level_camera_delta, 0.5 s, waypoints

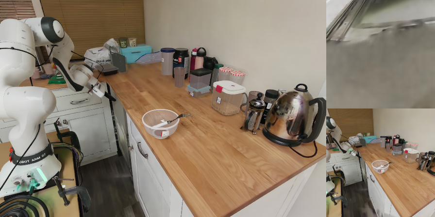R -370 570 1173, 69 72 9, -26 14 96, 0. Camera 484, 0 48 88, 100 0 0

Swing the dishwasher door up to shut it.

R504493517500494493500
